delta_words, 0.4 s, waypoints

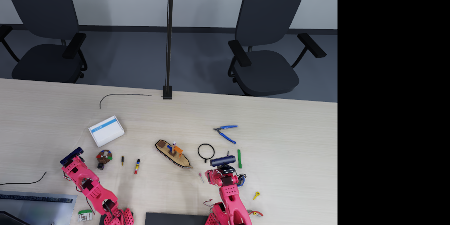R 181 783 254, -8 88 46, 98 0 19, 18. L -331 856 248, -1 100 -1, 80 1 60, 14. Camera 878, 2 82 57, 100 -3 0

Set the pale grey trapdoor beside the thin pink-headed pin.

R right 0 tipaway 0 close 1 L down 2 near 3 ccw 1 close 1
